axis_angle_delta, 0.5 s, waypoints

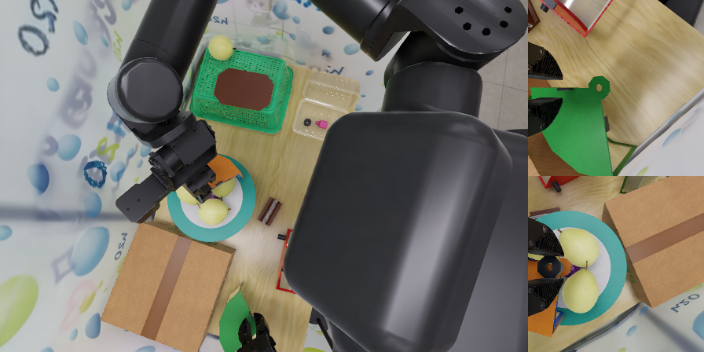R 326 -7 335, 11 19 -98, 87 -50 0, 25. L 119 291 172, 19 -20 -96, 72 70 0, 21. Camera 156 19 973, 4 -15 -99, -97 -25 0

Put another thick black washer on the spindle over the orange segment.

right position: 0.0 0.0 -0.8; gripper: 0.0
left position: 0.0 0.0 0.0; rotation: -0.84 -0.52 -0.13 0.1; gripper: 2.0
